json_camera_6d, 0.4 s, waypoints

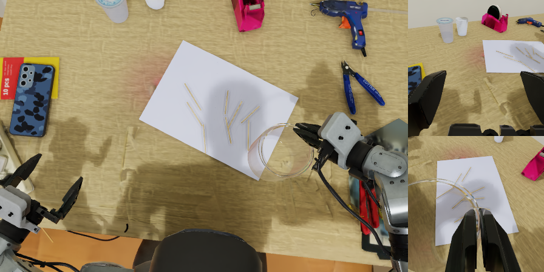R 178 -13 679, -70 -40 59, 59 -79 16, 3. L -260 62 654, 47 -78 40, 87 48 -9, 82. Camera 844, 2 -16 -99
{"right": {"position": [0.178, -0.013, 0.679], "rotation": [-0.404, -0.464, -0.788, 0.592, -0.789, 0.161], "gripper": 0.003}, "left": {"position": [-0.260, 0.062, 0.654], "rotation": [0.125, -0.391, -0.912, 0.872, 0.481, -0.087], "gripper": 0.082}}

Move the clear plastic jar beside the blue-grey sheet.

{"right": {"position": [0.286, -0.053, 0.687], "rotation": [-0.294, -0.558, -0.776, 0.800, -0.588, 0.120], "gripper": 0.000}, "left": {"position": [-0.260, 0.062, 0.654], "rotation": [0.125, -0.391, -0.912, 0.872, 0.481, -0.087], "gripper": 0.082}}
